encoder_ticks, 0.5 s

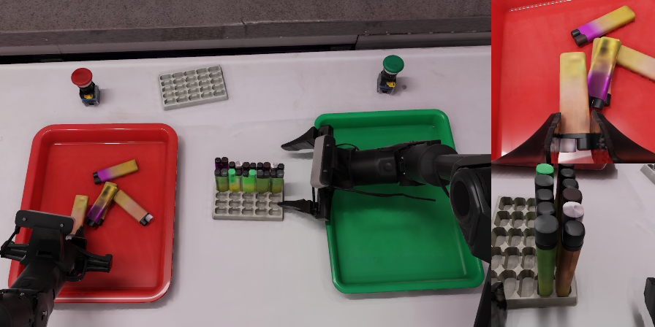R joints 3 125 -58 -93 -56 26, 375 -93 27, 19 83 -52, 98 -15 12, 100. L joints -8 88 -13 -1 -28 6, 285 261 47, 72 -5 -69, -17 -98 -11, 22. Camera -2 0 871, 43 -2 -90, -6 -100 0
2078,3469,1383,994,1416,2349,100,1960,3049,1903,2031,1730,2120,22

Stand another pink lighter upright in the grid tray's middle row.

2080,3471,1382,981,1426,2354,100,1895,2939,1852,2105,1841,2286,11
